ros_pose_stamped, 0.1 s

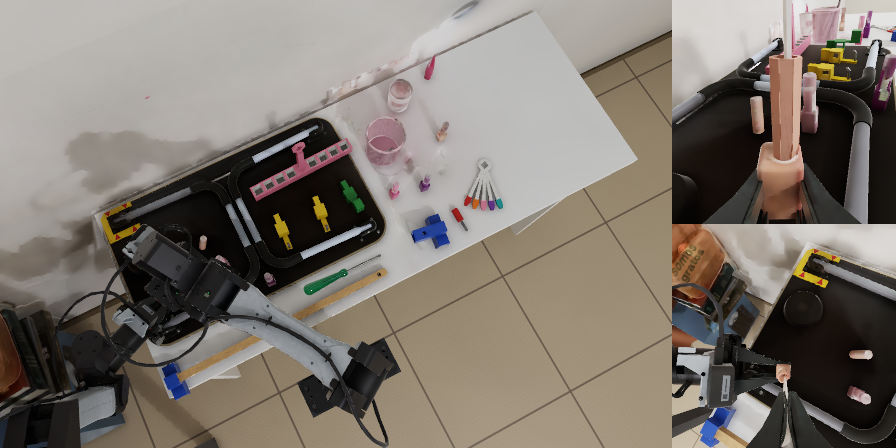R 311 -33 261, 45 41 -79, 49 -86 -16, 3. L 315 11 83, 43 -88 -19, -90 -42 -9, 19. Camera 15 -224 1249, 23 -12 -97, -45 -89 0
right_pose: {position: {x: 0.3115, y: -0.0325, z: 0.2610}, orientation: {x: -0.922, y: -0.217, z: -0.283, w: 0.154}}
right_gripper: {position: 0.0026}
left_pose: {position: {x: 0.3152, y: 0.0110, z: 0.0832}, orientation: {x: 0.635, y: -0.438, z: 0.553, w: 0.313}}
left_gripper: {position: 0.0188}

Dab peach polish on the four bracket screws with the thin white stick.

right_pose: {position: {x: 0.3096, y: -0.0317, z: 0.2636}, orientation: {x: -0.920, y: -0.216, z: -0.289, w: 0.154}}
right_gripper: {position: 0.0000}
left_pose: {position: {x: 0.3159, y: 0.0110, z: 0.0834}, orientation: {x: 0.633, y: -0.441, z: 0.554, w: 0.314}}
left_gripper: {position: 0.0095}
